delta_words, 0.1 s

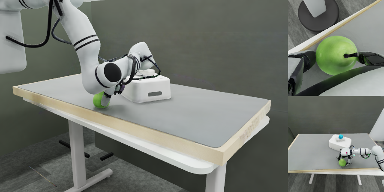R -170 315 1043, -52 84 -16, -29 -1 96, 67, tips -8 23 156, -8 116 164, -17 65 85, -34 67 76, -52 69 66. Camera 347, 0 28 96, 100 0 0

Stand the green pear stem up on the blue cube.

R right 4 up 16 away 4 tipaway 1 tipright 1 close 43t500499500
